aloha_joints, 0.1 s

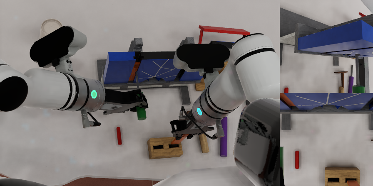R joints 76 95 28 101 73 -75 -85, 214 -50 117, -1 0 -100, 5 -100 0, 19. L joints -26 -66 144 111 -89 -23 -43, 259 58 177, 17 -69 -70, 3 -71 71, 17. Camera -2 201 860, 38 -20 -90, -8 -98 18
[-0.459, -1.151, 2.511, 1.943, -1.549, -0.409, -0.743, 0.27, 1.334, 1.664, 0.490, 1.764, 1.274, -1.316, -1.478, 0.30]

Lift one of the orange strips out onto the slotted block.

[-0.474, -1.157, 2.501, 1.922, -1.583, -0.422, -0.720, 0.00, 1.313, 1.685, 0.476, 1.702, 1.288, -1.294, -1.526, 0.00]
